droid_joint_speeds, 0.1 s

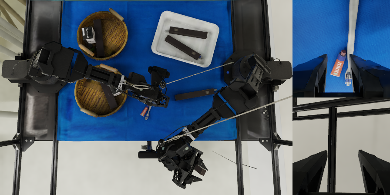R joints 40 44 -29 57 100 65, -434 -210 137, -43 -76 -49, 87 -48 -1, 38. L joints -16 34 -14 0 72 -88, -134 -6 50, 1 4 -100, -29 -95 -4, 26. Camera -235 11 958, 12 -1 -99, 0 -100 1

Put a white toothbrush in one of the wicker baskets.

[0.00, 0.00, 0.00, 0.00, 0.00, 0.00, 0.45, 0.00, 0.02, 0.00, 0.00, -0.02, 0.02, 0.63]
